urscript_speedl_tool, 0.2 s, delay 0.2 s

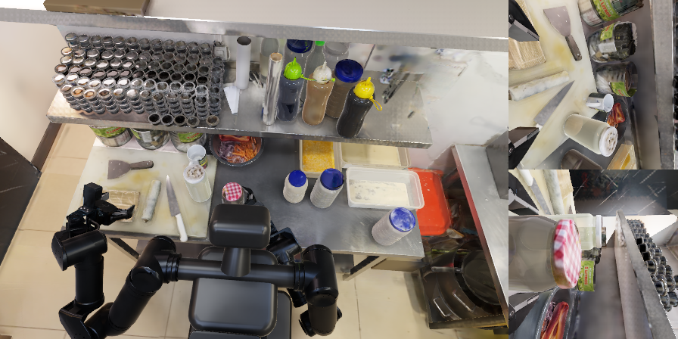R -76 1153 521, -72 0 69, 69 0 72, 100. L -453 1050 452, 35 60 72, 90 -2 -43, 107. Camera 1275, 2 87 49, 100 -2 0

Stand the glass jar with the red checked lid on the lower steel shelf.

speedl(in_tool([-0.001, -0.002, 0.001, 0.01, -0.03, 0.00]), a=5) # right
rq_move(89) # right
speedl(in_tool([0.000, 0.000, 0.000, 0.00, 0.00, 0.00]), a=5) # left
rq_move(0) # left
